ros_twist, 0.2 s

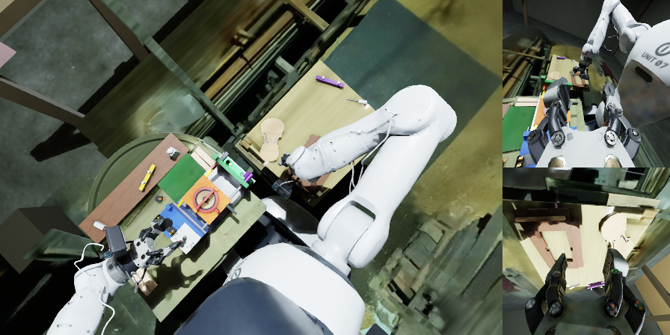R 190 -344 131, 10 -3 -100, 99 11 9, 68. L 314 67 438, -21 -98 -1, -89 19 42, 60. Camera 231 -151 1132, 7 -8 -99, -73 -68 0

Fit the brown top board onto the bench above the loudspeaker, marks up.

right_twist: {linear: {x: -0.047, y: -0.095, z: -0.078}, angular: {x: -0.01, y: -0.02, z: 0.03}}
right_gripper: {position: 0.069}
left_twist: {linear: {x: 0.000, y: 0.000, z: 0.000}, angular: {x: 0.00, y: 0.00, z: 0.00}}
left_gripper: {position: 0.060}
